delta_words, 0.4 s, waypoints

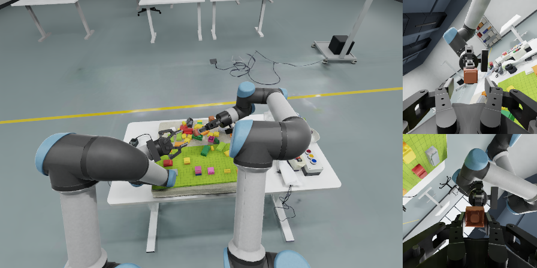R -23 673 667, -86 6 -50, 30 -74 -60, 31. L -107 667 615, 87 0 50, 37 67 -64, 50. Camera 946, -2 72 69, 100 3 0

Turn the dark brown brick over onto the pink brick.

R left 1 up 4 near 6 tipnear 2 tipleft 3 close 1 L right 44 down 2 away 25 tipaway 0 open 1
